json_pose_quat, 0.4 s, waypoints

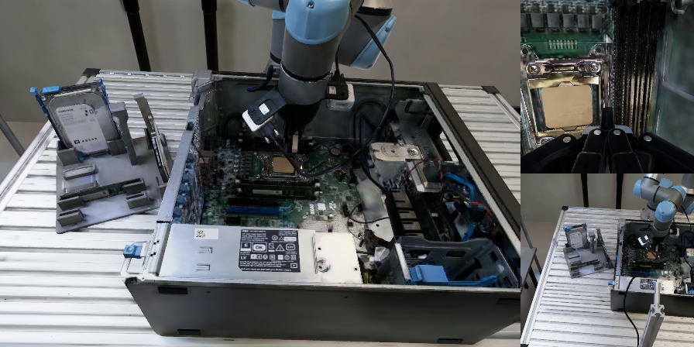R 278 -24 43, -21 1 -98, -98 3 21, 0. Camera 763 -112 477, -69 5 -72, 2 100 5
{"arm": {"position": [0.278, -0.024, 0.043], "rotation": [0.072, 0.691, -0.715, -0.078], "gripper": 0.000}}

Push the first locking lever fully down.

{"arm": {"position": [0.278, -0.024, 0.041]}}
